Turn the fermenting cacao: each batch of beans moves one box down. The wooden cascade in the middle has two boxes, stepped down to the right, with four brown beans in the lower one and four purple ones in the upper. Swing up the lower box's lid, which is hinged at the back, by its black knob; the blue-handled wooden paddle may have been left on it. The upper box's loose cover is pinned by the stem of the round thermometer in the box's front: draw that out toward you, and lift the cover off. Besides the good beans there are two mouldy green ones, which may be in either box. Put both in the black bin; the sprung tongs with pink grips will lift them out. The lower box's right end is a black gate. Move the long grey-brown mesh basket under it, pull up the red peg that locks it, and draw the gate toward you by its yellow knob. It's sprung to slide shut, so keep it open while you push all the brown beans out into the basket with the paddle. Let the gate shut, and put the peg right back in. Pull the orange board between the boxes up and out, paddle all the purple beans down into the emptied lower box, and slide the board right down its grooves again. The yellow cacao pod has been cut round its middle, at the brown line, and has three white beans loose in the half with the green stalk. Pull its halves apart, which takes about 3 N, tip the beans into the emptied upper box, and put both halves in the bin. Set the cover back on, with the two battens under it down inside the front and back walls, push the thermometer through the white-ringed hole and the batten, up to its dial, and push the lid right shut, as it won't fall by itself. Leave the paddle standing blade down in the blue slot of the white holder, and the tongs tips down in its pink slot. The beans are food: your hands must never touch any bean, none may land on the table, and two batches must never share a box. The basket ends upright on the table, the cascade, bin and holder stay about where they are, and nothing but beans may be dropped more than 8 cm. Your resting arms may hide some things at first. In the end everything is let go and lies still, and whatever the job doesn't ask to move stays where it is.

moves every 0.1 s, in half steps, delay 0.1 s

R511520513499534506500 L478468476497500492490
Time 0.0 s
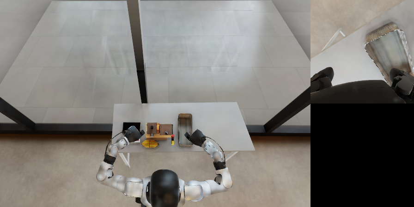C557 R564760347519596522416505553095e587738282 L464758353482590540591500540094e431736290

R522540526497568512500 L457436452494500483490
R531552535497590514500 L436446435491502471472
R538552538497596512500 L432468437492504459476
R541570534495596510500 L417486440491500453464
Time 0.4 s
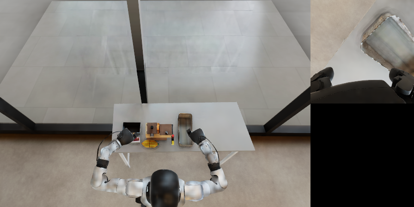C557 R566768351517598512441500581095e582746284 L454754344491594534590494542077e428730283

R543584534495596508500 L413486441493500453473
R539612530496584504500 L443486462497502470483
R536630524496570502500 L476490482499502486493
R527588511498540496500 L497496494
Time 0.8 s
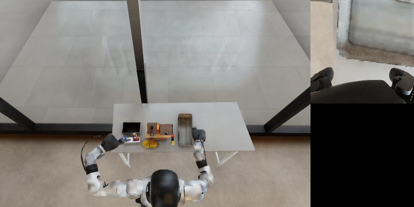C557 R571785357510599500492501600095e570757290 L442752336512595529586475544047e427728277

R518536504499516492500
R506500505503502492500
R495496506503496494500
R493494505503496494500
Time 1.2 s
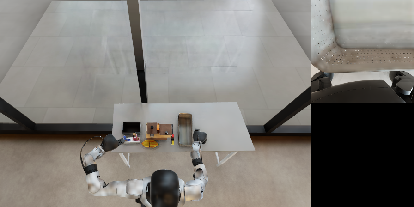C557 R574794357511599497507502600095e565760292 L442752336513595530587475543047e427727277

R491494505501494494500
R493494505
R496496504
R498498502
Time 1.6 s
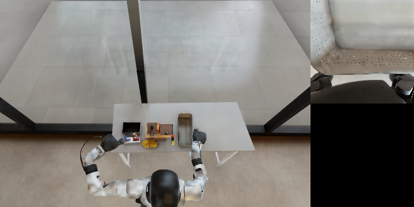C557 R574793358513599497505502600095e564760292 L442752336513595529587475543047e427727277

hold
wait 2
R502508502
R504518502
R504528502
